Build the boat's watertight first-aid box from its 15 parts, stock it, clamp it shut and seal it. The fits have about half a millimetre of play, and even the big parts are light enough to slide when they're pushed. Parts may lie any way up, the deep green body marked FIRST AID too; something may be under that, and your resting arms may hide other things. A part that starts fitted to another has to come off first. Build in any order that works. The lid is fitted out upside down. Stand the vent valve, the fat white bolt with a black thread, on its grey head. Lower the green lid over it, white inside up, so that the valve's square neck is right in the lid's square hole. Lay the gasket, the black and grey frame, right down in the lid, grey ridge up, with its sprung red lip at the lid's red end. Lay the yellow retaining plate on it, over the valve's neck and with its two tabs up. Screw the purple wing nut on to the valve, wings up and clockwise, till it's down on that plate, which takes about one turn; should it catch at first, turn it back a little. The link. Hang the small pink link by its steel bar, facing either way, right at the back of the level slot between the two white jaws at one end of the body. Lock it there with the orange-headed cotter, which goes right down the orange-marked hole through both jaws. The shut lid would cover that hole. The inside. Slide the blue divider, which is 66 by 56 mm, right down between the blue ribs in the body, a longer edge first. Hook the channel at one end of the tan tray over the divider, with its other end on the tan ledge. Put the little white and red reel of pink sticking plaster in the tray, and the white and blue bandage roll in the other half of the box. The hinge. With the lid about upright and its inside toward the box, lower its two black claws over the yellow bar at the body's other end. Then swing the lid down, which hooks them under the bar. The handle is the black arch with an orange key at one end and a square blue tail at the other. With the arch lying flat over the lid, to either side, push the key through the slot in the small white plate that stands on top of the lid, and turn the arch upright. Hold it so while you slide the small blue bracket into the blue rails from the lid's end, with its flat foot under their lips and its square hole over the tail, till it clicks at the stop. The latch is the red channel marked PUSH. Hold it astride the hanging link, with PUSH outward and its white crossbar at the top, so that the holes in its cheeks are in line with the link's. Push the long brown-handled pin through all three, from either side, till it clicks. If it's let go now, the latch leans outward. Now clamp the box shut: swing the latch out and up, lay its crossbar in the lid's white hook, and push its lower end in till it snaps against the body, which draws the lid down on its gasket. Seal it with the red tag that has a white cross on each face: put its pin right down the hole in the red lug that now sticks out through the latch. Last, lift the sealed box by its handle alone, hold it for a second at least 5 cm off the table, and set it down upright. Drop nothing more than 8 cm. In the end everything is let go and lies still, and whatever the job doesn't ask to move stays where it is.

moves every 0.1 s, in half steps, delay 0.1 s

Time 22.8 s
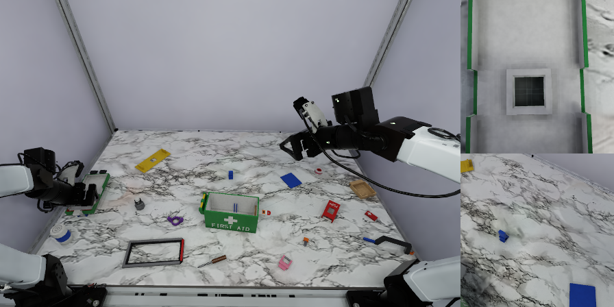C541 R549602379451556567580498560095 L381655368499588548600498507095

L495494506
hold
hold
hold
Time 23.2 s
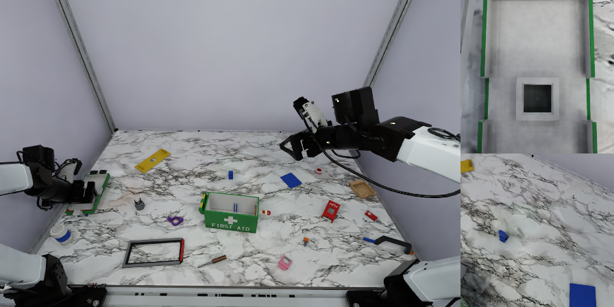C541 R549602379451556567580498560095 L380653369496587549600499509095

hold
L504506506
L506510512502504501500
L504516515
L501516516
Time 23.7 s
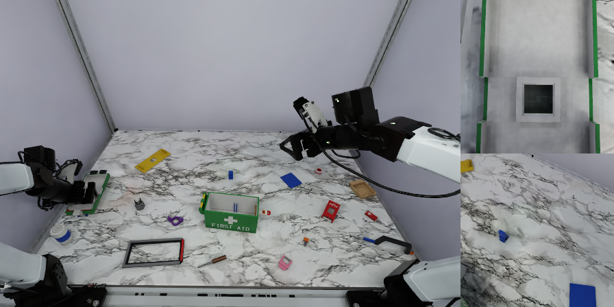C541 R549602379451556567580498560095 L380655369497587548600499509095

L504518515
L505520513
L506520512
L505522509
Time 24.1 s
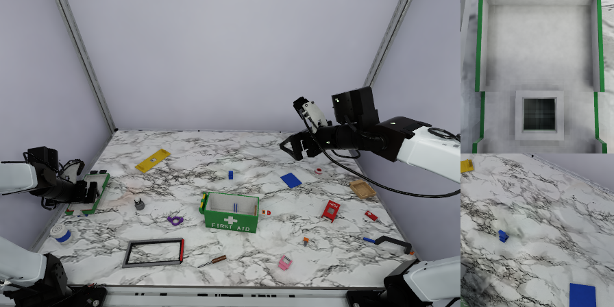C541 R549602379451556567580498560095 L380657372496587549600499508095

L505520504
L505522503
L509524500
L510524498
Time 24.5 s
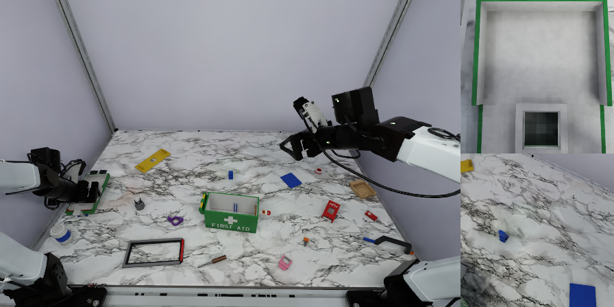C541 R549602379451556567580498560095 L379659374496586550600500508095

L510522494
L510518489
L509516486
L510518485495502497500
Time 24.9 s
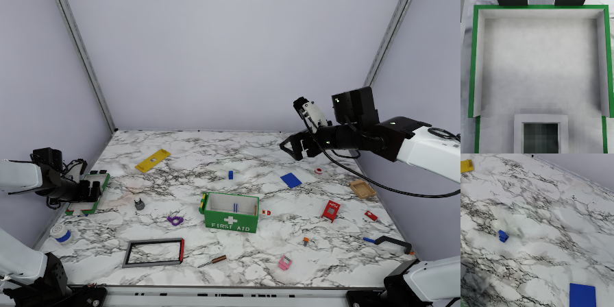C541 R549602379451556567580498560095 L379659375496586551600500508095

L510518483495502497500
L510516485495502497500
L507510490
L504504495
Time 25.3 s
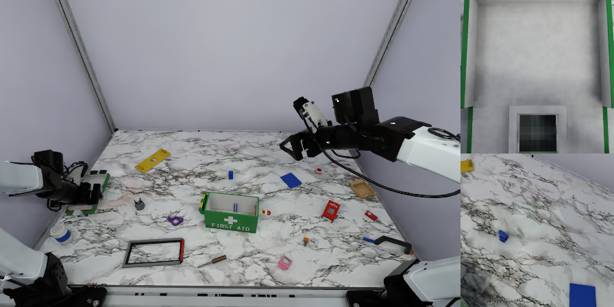C541 R549602379451556567580498560095 L380661373496587550600500508095

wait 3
L504502500
L504502500
hold
L501502498498500499460
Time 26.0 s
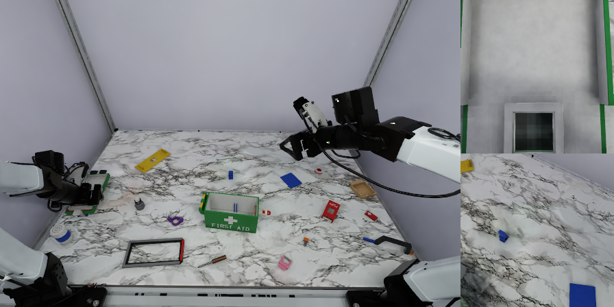C541 R549602379451556567580498560095 L380661373497587549600499507095

L501500498500500500460
L501500498500500500460
L501500498500500500460
L501500498500500500460
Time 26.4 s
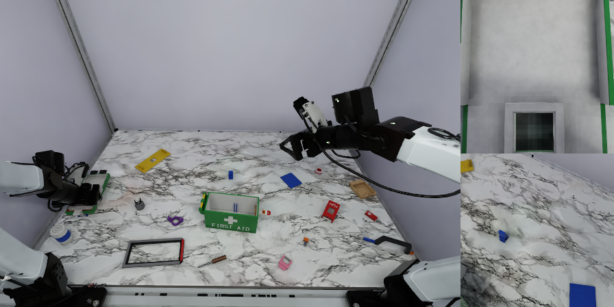C541 R549602379451556567580498560095 L380661373497587549600499507084

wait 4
R484480497 L501480498
R466460493502502501500 L499460497
R444444487503500504500 L513452495500510500490
R436446485503502504500 L527446500502518501490
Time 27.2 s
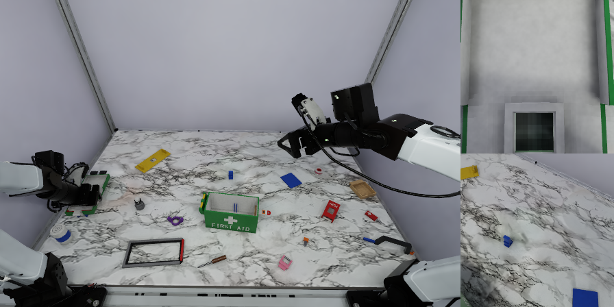C541 R545597378449553568579498561095 L381661372497588548600499507084

R440466487497504501500 L536442508505528503490
R437484488496504500500 L540442515508534502490
R432490489496504500500 L541444515510536503490
R428492488498504499500 L542446514510538503490
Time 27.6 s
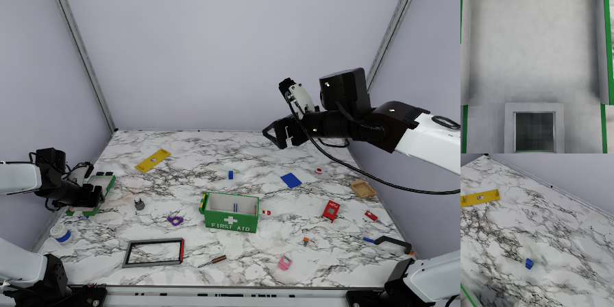C541 R533587375445548568577498564095 L387658369503589545600498496084

R424500488500504500500 L545448513510538503490
R421508489502506501500 L544446514513540502490
R420512491503506504500 L546446515513540502490
R416514495504506506500 L546446515513540502490
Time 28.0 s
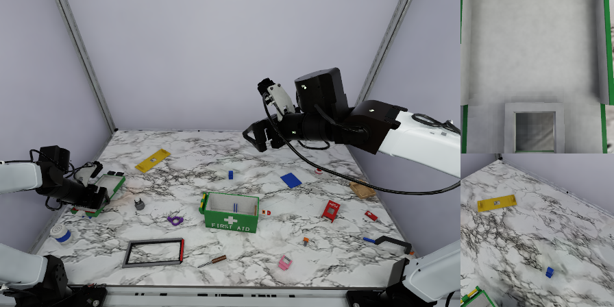C541 R520586370443547567575499566095 L394655368511589543598497480084

R417514498507506508500 L549444514513540502490
R417514498509504509500 L549444514513540500490
R415516497510504511500 L549446513512540499490
R415520497510504511500 L550446511512540499490
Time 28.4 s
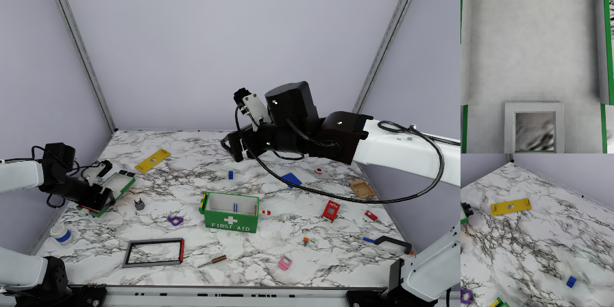C541 R506590367441545567574499567095 L401652367519589541593497462084

R415522497508504511500 L550446511512540499490
R416528495508504511500 L551446509512540499490
R416528495509504509500 L551446509512538499490
R416524495510504511500 L552446507512538497490
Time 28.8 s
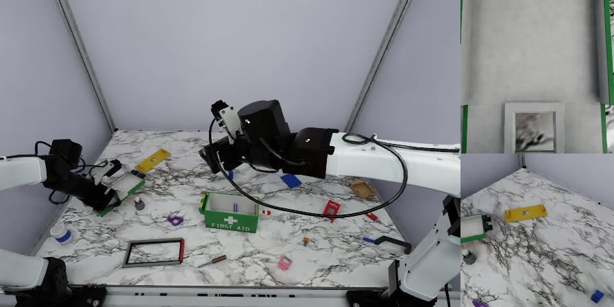C541 R493595364438541567573499569095 L408650366526589537584497446084

R416526495510502511500 L553446505512538497490
R418528496510502511500 L553446505512540497490
R419532494508502511500 L554446508512540497490
R420538495508502511500 L548452510512534497490
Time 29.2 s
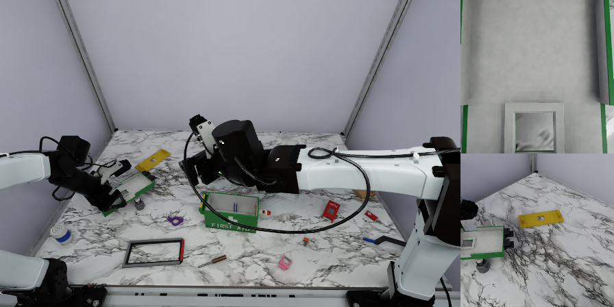C541 R480602360436537567571498570095 L415647365533589532574498432084

R423542494508502511500 L541458511511530496490
R427546494508502511500 L535466510511526496490
R429552495508504511500 L525482512509518495490
R431554496508504511500 L518498513507512495490
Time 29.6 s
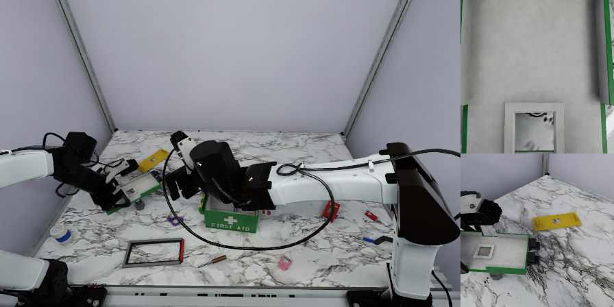C541 R469610358433534567570498571095 L421645365537588529564499423084

R433556497508502511500 L511510514504506495490
R439560497506502510500 L509508513504506495490
R441562498506502510500 L507502512504504495490
R444562497506502510500 L509492513507504495490
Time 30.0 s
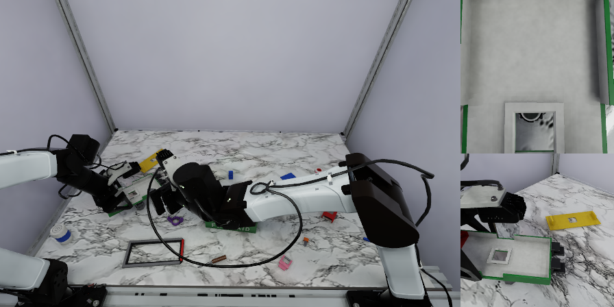C541 R459621356432531567569498572095 L422647364537589528563498422084

R446566496507502508500 L508488515509504495490
R453566495505502507500 L509490513507504495490
R459558498506502505500 L507488512507504495490
R467548500506502505500 L508490511506504496490
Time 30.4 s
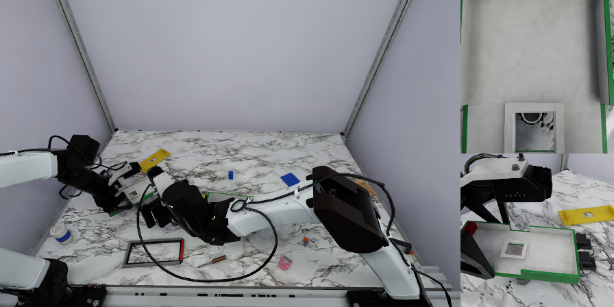C541 R450633354430528566569499573095 L422647365538588529562499422084

R476528504506504505500 L505490509505504498490
R482524505505504503500 L503492508
R487522505 L502494505
R486526502 L500494504
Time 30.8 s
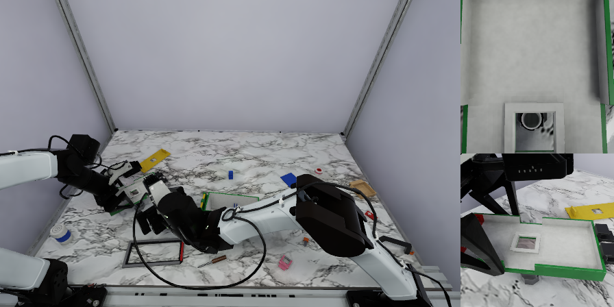C541 R447636353430525567569500572095 L423647365540587529561499420084

R488534501 L500494504
R490536502 L500496504
R490534502 L500496504
R492530503 L500496504
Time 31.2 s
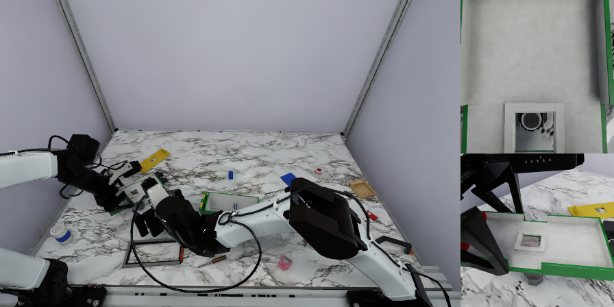C541 R446639353430525567569500572095 L423647365540587529561499420084

R490528502503500499500 L500496504
R494524504 L498496504
R495522502
R496518503
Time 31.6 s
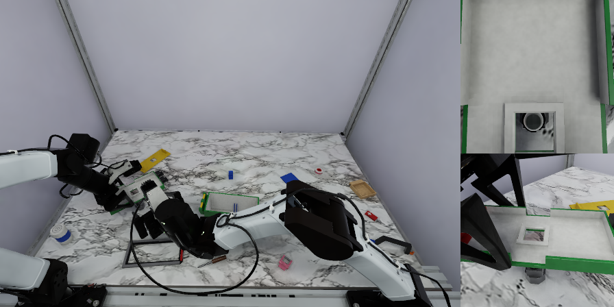C541 R445641353430524567569500572095 L423646366540587530561500420084

R496516503
R496518503
R496518503
R497518501
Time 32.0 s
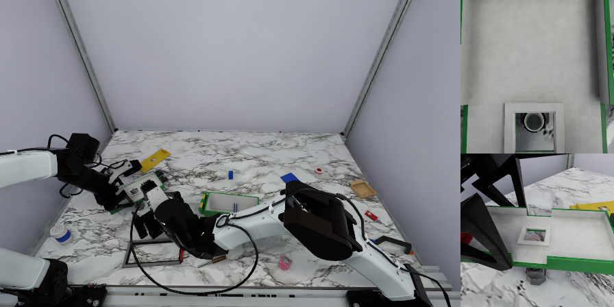C541 R445641353430524567569500572095 L423646366540587530561500420084

R499512502
hold
R499496502
R499494502
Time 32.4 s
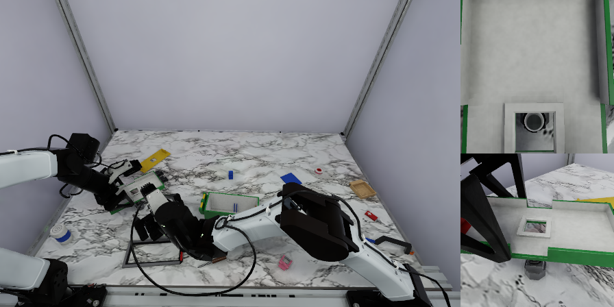C541 R444644353430525567569498572095 L423646366540587530560500420084

hold
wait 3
L498508504
L497516507503498499490
L497524505
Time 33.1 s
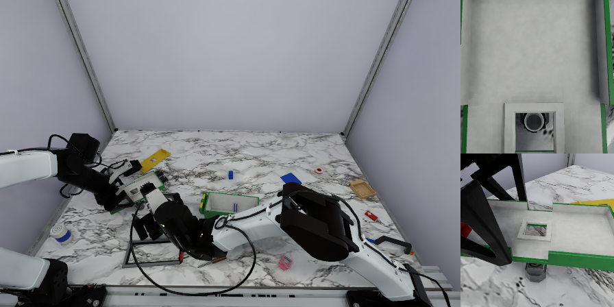C541 R444643353430524567569499572095 L423646366540587530560500420084

L497528505
L497532496
L497536492
L498534490
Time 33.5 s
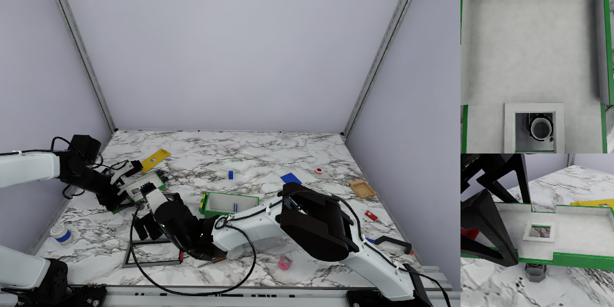C541 R444643353430524567569498572095 L423648368540586532560502420084

L496534489496500500490
L497532488
L497528488
L497522488
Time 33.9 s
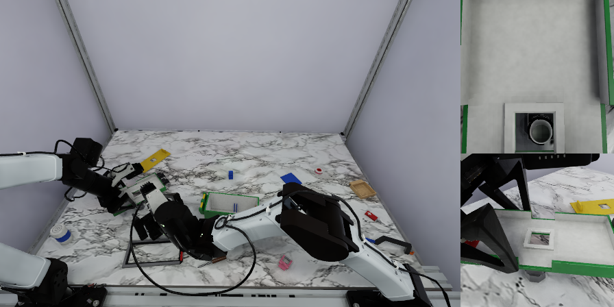C541 R444643353430524567569498572095 L423650368540586531560501420084

L497518488
L497518488
L497518488
L497518488
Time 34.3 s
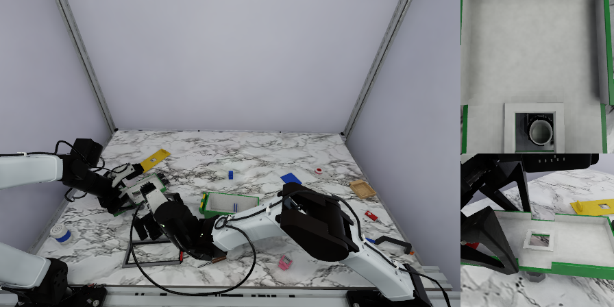C541 R444643353430524567569498572095 L423651368540586531560501420084

L498516490
L498510495
hold
hold
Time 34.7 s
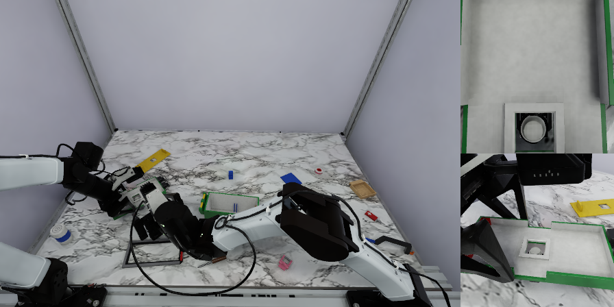C541 R444643353430524567569498572095 L423653366540587530560500420084

hold
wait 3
L502506501
L502512501
L502518501
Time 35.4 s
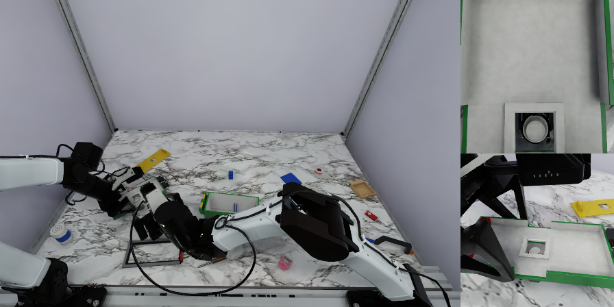C541 R444643353430524567569498572095 L423653366540587530560500420084

L502520501
L503520504
L502518505
L502518505
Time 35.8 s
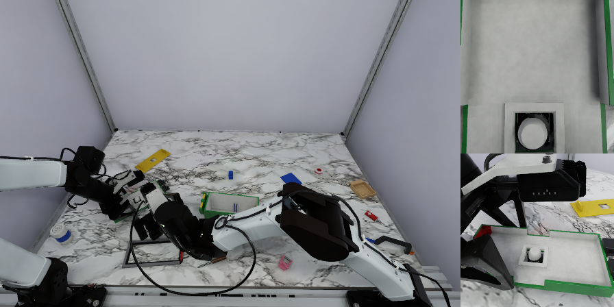C541 R444643353430524567569498572095 L422657366540587529560499420084

L502516505
L502512505
L503512504
L503512504
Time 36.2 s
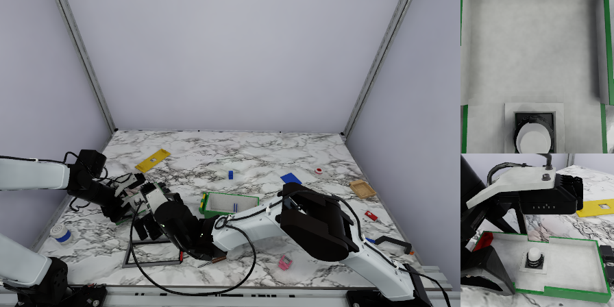C541 R444643353430524567569498572095 L422660366540587529560499420084

L502512501
L502508501
L502502501
hold
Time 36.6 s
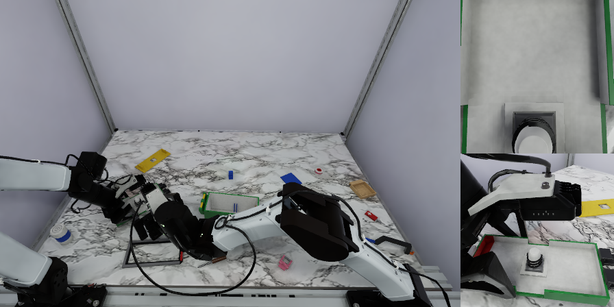C541 R444643353430524567569498572095 L423661366540587530560500420084

hold
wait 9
L502502501500498500514
L502502501500498500512
L500502500500500500512
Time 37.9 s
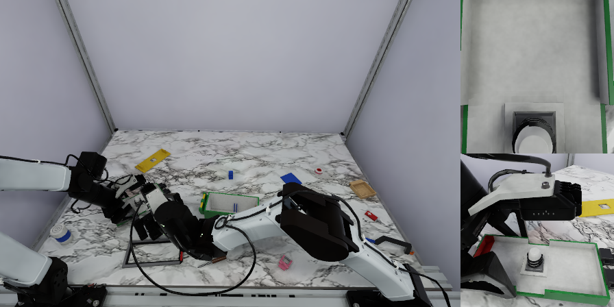C541 R444643353430524567569498572095 L423661366540587530560500420089

L501502498
hold
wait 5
R512478512500502496500
R524456525499502493500
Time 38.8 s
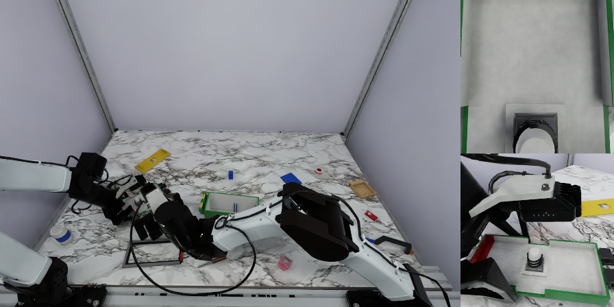C541 R444643353430524567569498572095 L423662366540586531560500420095

R536432535498502490500
R545404540499502493500
R551394547
R555406542499500493500 L494486495499500502500
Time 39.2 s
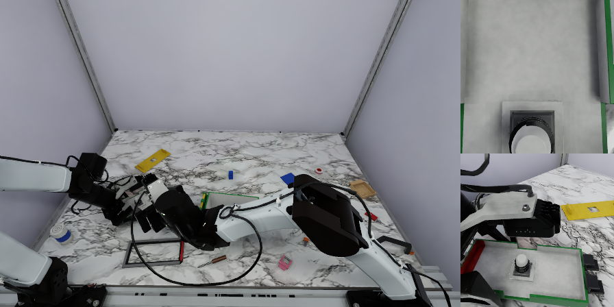C541 R448635357432527568570497571095 L423662366540587530560500420095

R556430536497498488500 L488476488497500501500
R557446529495498482500 L484466483
R572442530493498481500 L490438480502506505500
R587430535492498480500 L500420476505512509500
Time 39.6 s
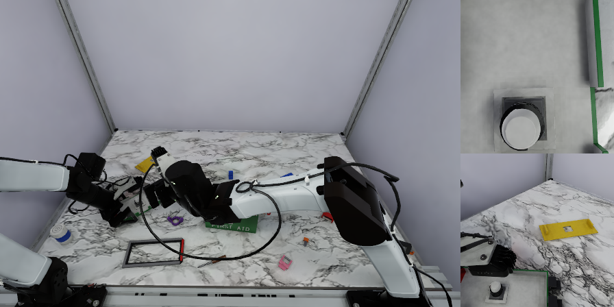C541 R456621364435529570572496569095 L422661363539588527561497421095

R592428531493498481500 L519426465502520514500
R589430527494498484500 L529444454498524519500
R582448519494496484500 L533468440491526524500
R555486506493494483500 L515484454492516521500
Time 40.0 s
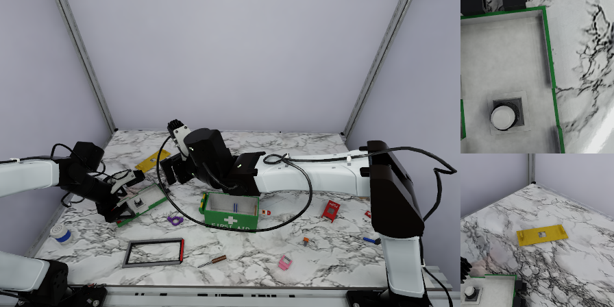C541 R468606370438532571574495567095 L426650359539589525553500415095

R558496504493494483500 L512486461494514522500
R564494504493496483500 L514486462498514523500
R579480507492496485500 L524482460497518525500
R564472506494498490500 L516482472499512520500
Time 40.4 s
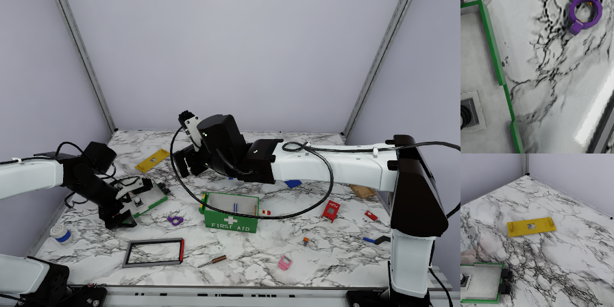C541 R477603371440539570573492568095 L431649352533593515543500410095

R567468503495498491500 L512484475499510520500
R570478498494496490500 L514488471500510522500
R581484497491496487500 L524488463500516524500
R565492498493498488500 L517490473500512518500
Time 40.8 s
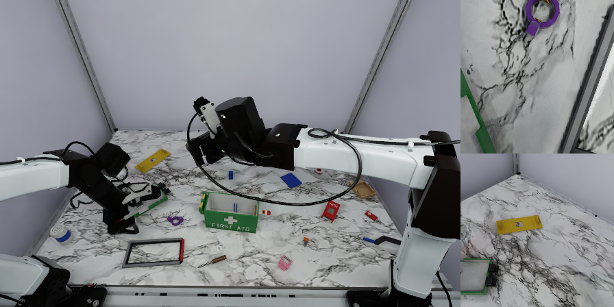C541 R487595373441541570574492567095 L436648346526596510533500406095

R569488495492498489500 L512494475499508520500
R571494490492496489500 L511500472498510523500
R586498488491496487500 L523500462496516527500
R569498491492498489500 L515500474499512521500
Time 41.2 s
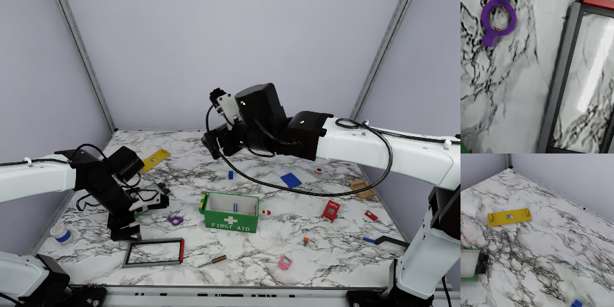C541 R499591373444545569575492566095 L442647339518598504522500402095

R569494486494498490500 L511504477499508520500
R569502482492496489500 L512508475499510521500
R583508480488496488500 L523512467498514523500
R567508485490498489500 L516508476499512520500
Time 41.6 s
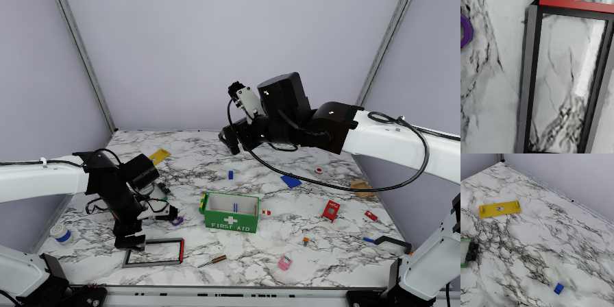C541 R509587372445547569575491565095 L446649335511599500515499401095

R568506479491498491500 L511508486501508516500
R568514473489496490500 L509508491505506513500
R583522471486496487500 L517512488505508513500
R566518478489498490500 L512508493504506511500
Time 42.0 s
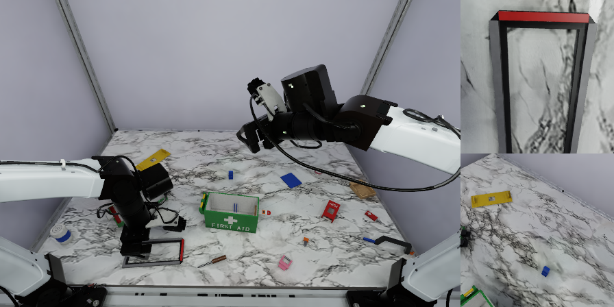C541 R520585370448551569576492564095 L450651330504600498508497400095

R564518473489496490500 L505502503505502507500
R563526466487496489500 L498496513507498503500
R576536461486496489500 L498494513508498502500
R559530469489496490500 L498494513508500502500
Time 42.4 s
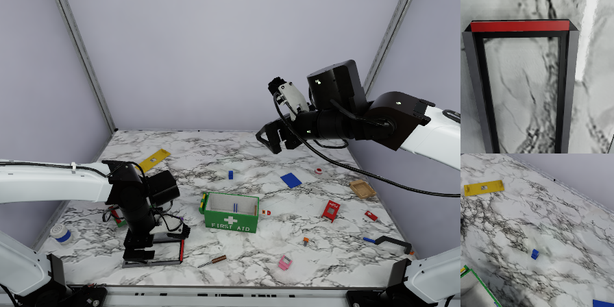C541 R533584366451554568577492563095 L451653328501600497505497400095

R559530464488496492500 L498494513506500501500
R558536461486496491500 L499494511
R570548456483498490500 L498494508
R552540465486498491500 L497496505
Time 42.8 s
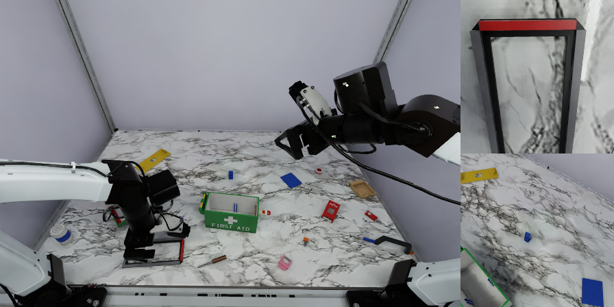C541 R542585361452557567578493562095 L451652329500600499506499400095

R550540460488496492500 L499498502
R549550457486496491500
R561562452483496490500
R547550463486496493500
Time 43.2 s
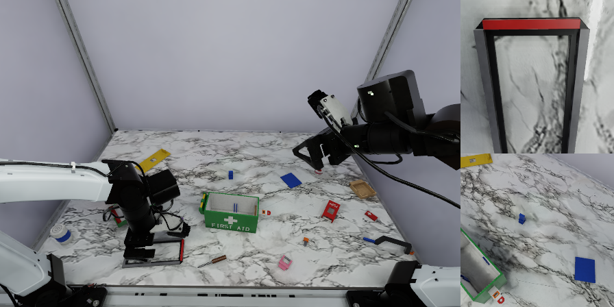C541 R552588355454560566579493561095 L451652330500600499506499400095

R543550461486496493500
R540560457486496493500
R549574448482496491500
R535560459486496493500
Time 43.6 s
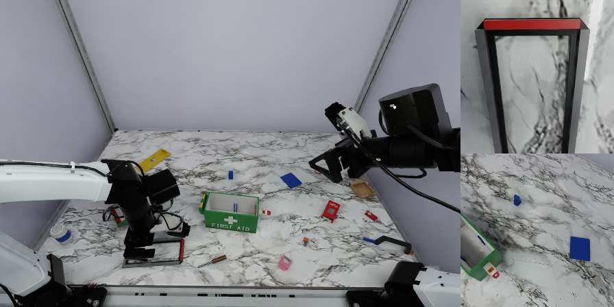C541 R562593348456563564580495560095 L451652330500600500506500400095

R532558460485496495500
R524562463485496495500
R527570462483496494500
R524566463485496495500
